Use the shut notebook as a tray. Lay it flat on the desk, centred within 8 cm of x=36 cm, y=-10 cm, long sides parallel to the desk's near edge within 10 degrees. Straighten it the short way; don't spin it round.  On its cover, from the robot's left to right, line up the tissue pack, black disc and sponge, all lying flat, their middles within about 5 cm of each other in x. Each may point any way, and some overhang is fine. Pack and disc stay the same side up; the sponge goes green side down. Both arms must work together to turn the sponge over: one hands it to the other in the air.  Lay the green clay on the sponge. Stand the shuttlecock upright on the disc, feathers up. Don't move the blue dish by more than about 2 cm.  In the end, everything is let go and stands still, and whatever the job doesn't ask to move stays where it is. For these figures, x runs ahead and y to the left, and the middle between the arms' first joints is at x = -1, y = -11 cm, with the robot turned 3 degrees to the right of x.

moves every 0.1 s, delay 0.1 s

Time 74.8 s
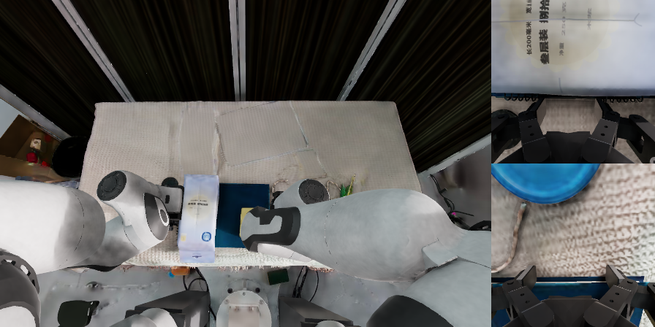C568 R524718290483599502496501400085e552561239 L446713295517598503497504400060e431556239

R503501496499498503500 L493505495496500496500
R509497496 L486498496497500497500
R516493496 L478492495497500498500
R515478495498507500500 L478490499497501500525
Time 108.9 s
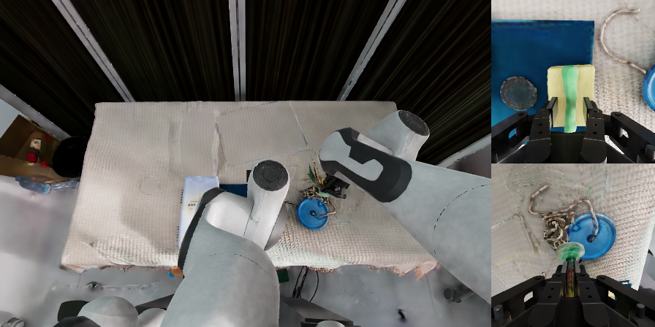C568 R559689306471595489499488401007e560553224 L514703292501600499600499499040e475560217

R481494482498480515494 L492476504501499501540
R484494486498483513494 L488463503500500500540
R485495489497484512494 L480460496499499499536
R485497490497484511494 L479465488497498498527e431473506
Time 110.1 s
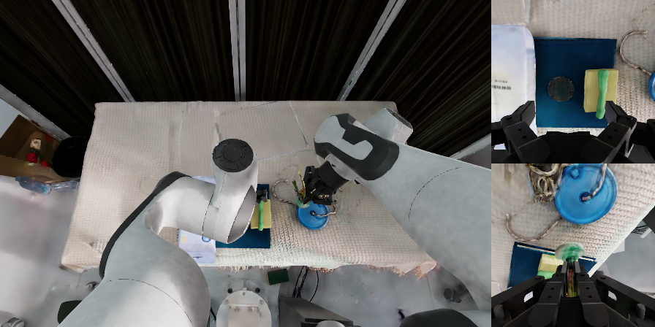C568 R543688298455584469540488409007e555556229 L496683296502600500600498500085e458553206

R457501491495488507494 L455473487
R468501493496491505494 L466482486
R467501494496491505494 L466483485
R465500493496491505494 L465483484
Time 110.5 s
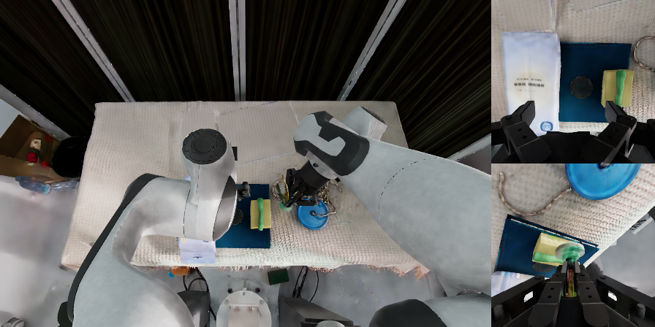C568 R531689296454580462550488414007e551557232 L485674297501600502600499500085e460555194

R459499493496491505494 L461480484
R468499494497493504494 L469486485
R466499494497492504494 L468485485
R464499494496492505494 L467484484
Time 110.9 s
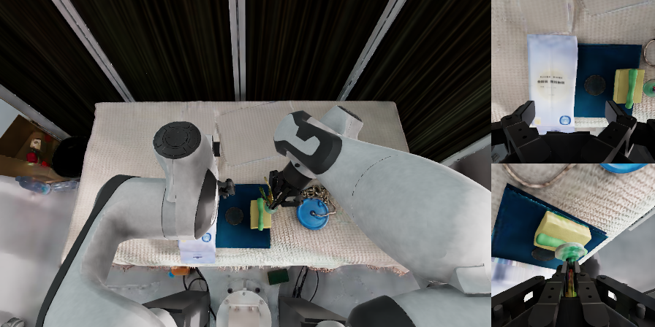C568 R519690295453577457556488418007e547559234 L475667296500600502600500500085e461557187

R459499493496491505494 L462481484
R469499495496493504494 L469486485
R467501495496492504494 L467486485
R465501495496492504494 L464485485497501502500
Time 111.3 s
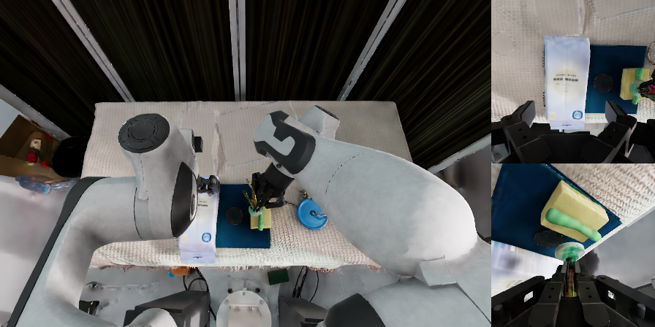C568 R508690293454574452562488423007e543561236 L467661296502600503600498500085e461558181

R460501494496491505494e487511513 L458482485497501502500
R469501495497493504494e491509511 L465488486496500502500
R478511497497494503494 L464488486496500502500
R488519499497497503494 L466489486496500502500
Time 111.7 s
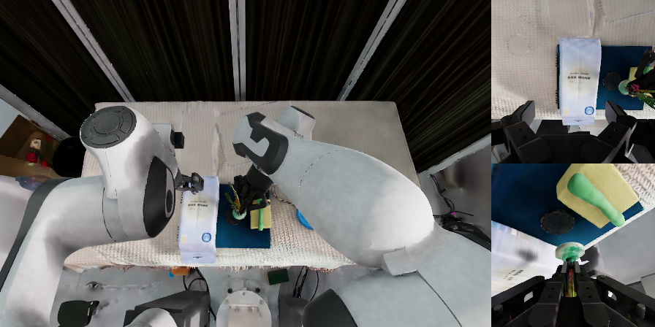C568 R495692291455571446569489428007e538564240 L458654296501600504600499499085e462560177

R494523501497498502494 L466489487496500502500
R496524502498498502494 L468489488495499501500
R497521503499498502494 L473491488495499501500
R498513503 L481495489495499501500
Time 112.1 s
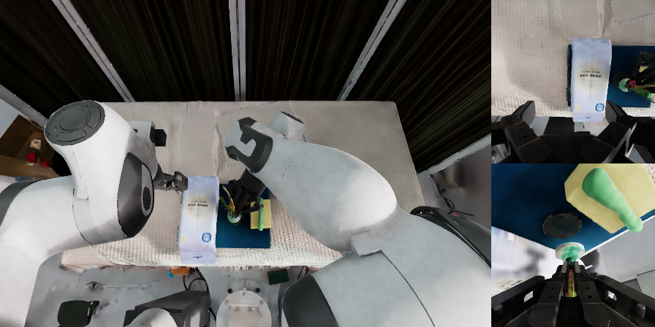C568 R492699290455569444570488429007e535568244 L450649295501600504600499500085e462561175

R499510504 L487499490495500501500
R501508505 L492502490495500501500
R502508505 L493504490495500501500
R502507504 L493504491495500501500
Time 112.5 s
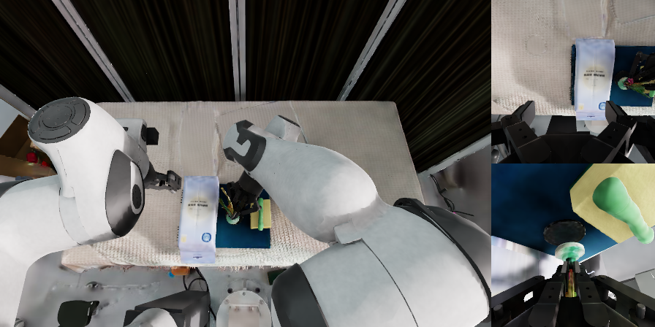C568 R492702290455569443570488430007e533570246 L448648295501600504600499500085e463562175

R502507504 L493504491495500501500
R502508504 L494504493496500500500
R502508504 L496503496
R502506503 L499503498
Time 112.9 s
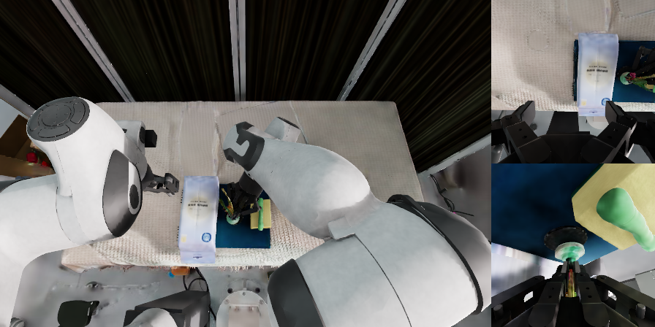C568 R492704290455569443570488430007e533571247 L447648293500600501600500499085e462562175

R502504503 L500503500
R502501503 L501503500
R502500503 L501502501
R502500503
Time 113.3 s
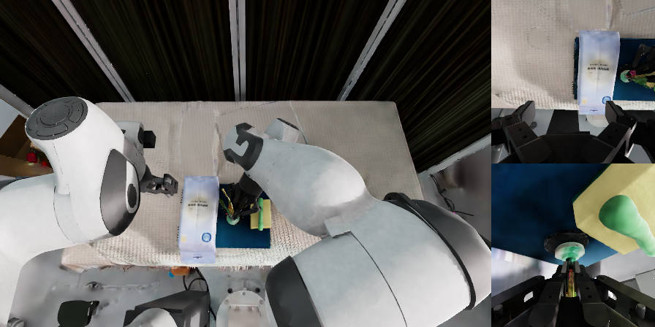C568 R492706290455569443570488430007e532572248 L446649292500600500600500500085e462561175

R502500503
R502500503
R502500503 L501499501
R502500502 L501499501
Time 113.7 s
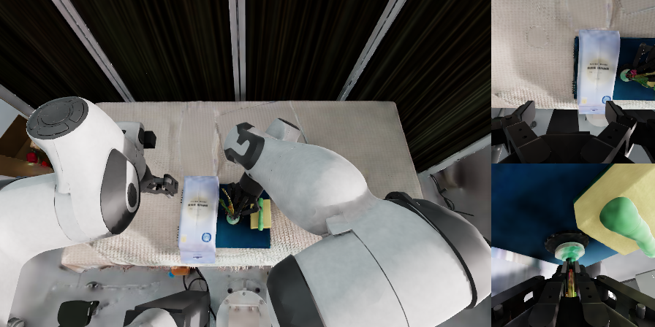C568 R492706291455569443570489430007e533572248 L446649292501600499600499500085e462561176

L501499501
hold
hold
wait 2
R501500499500499500534
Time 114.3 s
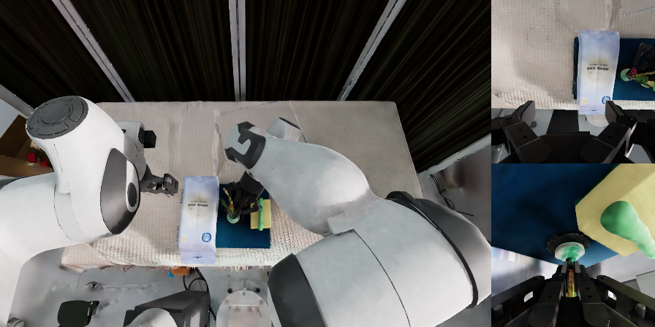C568 R492706291454569444570489430007e533572248 L446649292501600500600499499085e462561176

R501500499500499500534
R501500499499499499531
R501500499499499499522
R501500499499500499513
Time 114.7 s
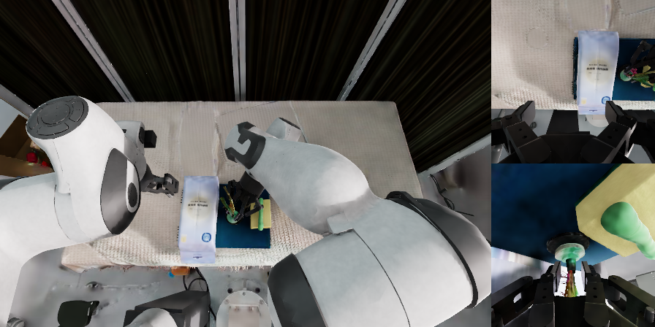C568 R492706291455569444571489430031e533572248 L447649292501600500600499499085e462561176

R500499500499500500505
hold
hold
hold
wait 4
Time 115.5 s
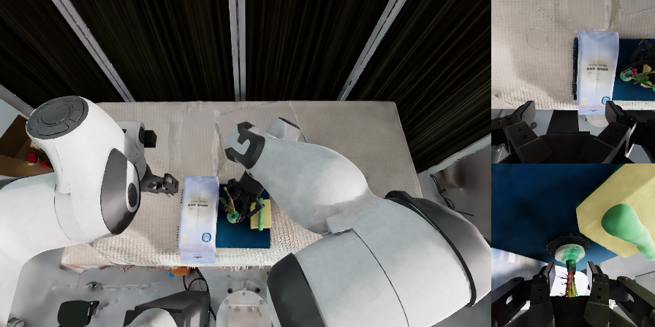C568 R492706291455569443571489430040e533572248 L447649292501600500600499499085e462561176

R505493505
R510488512
R515482519500500500540
R519477524500500500540
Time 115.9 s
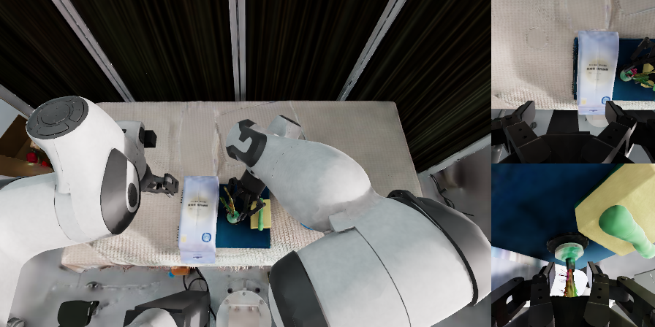C568 R494704293455568443571488431042e534572249 L447649292501600500600499499085e462561176

R524469531500501500540
R528462536501501500533
R530457540501501500524
R531454541501501500515
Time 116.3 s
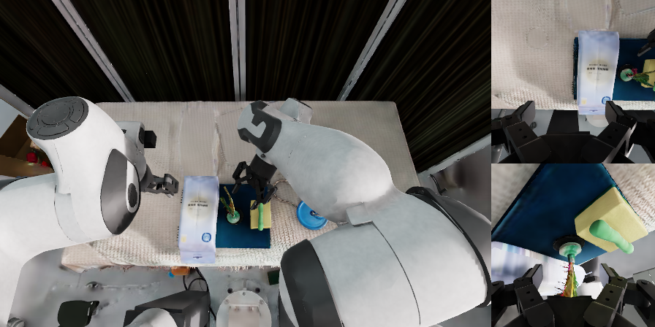C568 R501697302455568442571488431074e537572250 L447649292501600500600499499085e462561176

R521466528501500500506
R510479515
R501491503
R496497497
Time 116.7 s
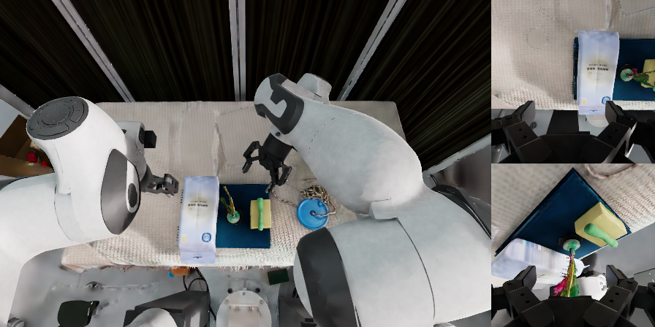C568 R509687311454569443570489430085e541572251 L447649292501600500600499499085e462561176

R496499496
R497499497
R498499498
hold
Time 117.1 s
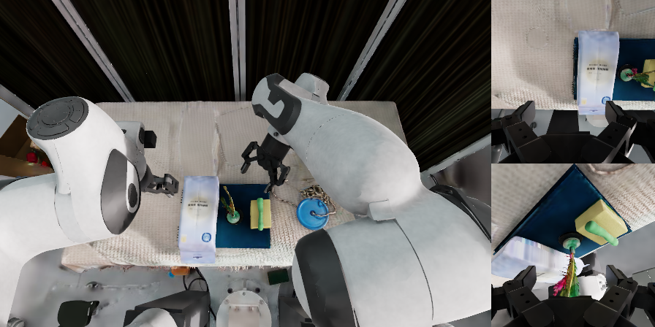C568 R508687311455569443571488431085e540572251 L447649292500600500600500499085e462561176

R502499500
R502499500
R502499500
hold
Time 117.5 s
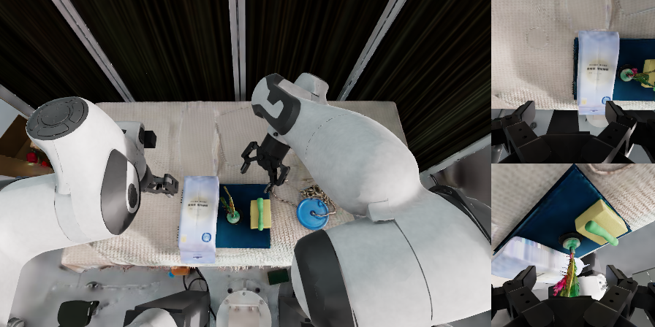C568 R508687311455569443571488430085e540572251 L446649292500600500600500499085e462561176

hold
R499499498
hold
hold
hold
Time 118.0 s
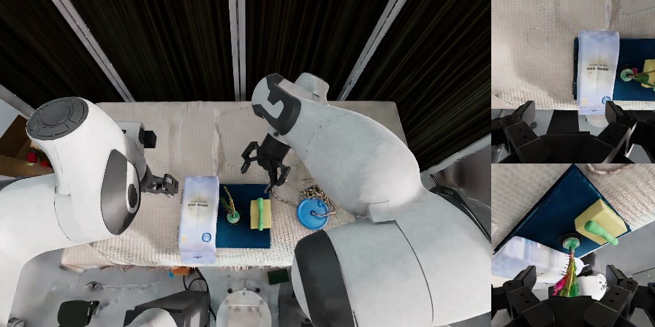C568 R508687311455569443571488431085e540571251 L446649292500600500600500499085e462561175

hold
hold
hold
hold
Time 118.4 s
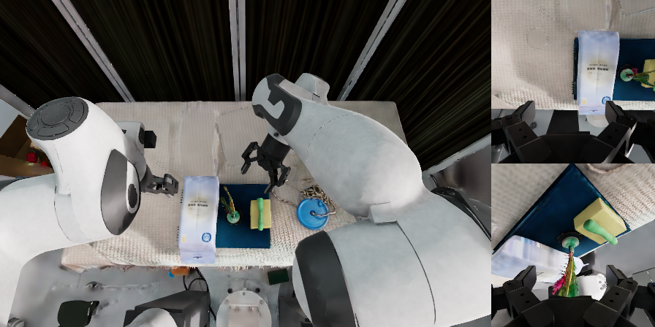C568 R508687310455569443571488430085e540571251 L446649292500600500600500499085e462561175

hold
hold
hold
hold
